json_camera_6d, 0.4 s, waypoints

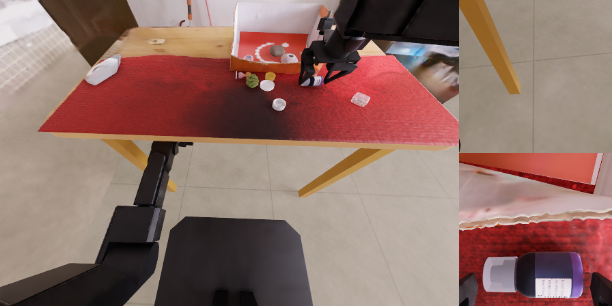R 249 -215 428, -2 31 95, 100 -6 4, 74. L -220 -101 634, -3 -50 87, 99 12 10, 99. Base. Camera 286, 0 -50 -86
{"right": {"position": [0.249, -0.215, 0.428], "rotation": [-0.068, -0.950, 0.306, 0.997, -0.057, 0.044], "gripper": 0.074}, "left": {"position": [-0.220, -0.101, 0.634], "rotation": [0.153, -0.858, -0.490, 0.988, 0.118, 0.101], "gripper": 0.099}, "base": [0.000, 0.000, 0.000]}

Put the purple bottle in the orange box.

{"right": {"position": [0.251, -0.211, 0.435], "rotation": [-0.069, -0.949, 0.306, 0.997, -0.058, 0.043], "gripper": 0.075}, "left": {"position": [-0.220, -0.101, 0.633], "rotation": [0.153, -0.858, -0.490, 0.988, 0.118, 0.101], "gripper": 0.099}, "base": [0.000, 0.000, 0.000]}
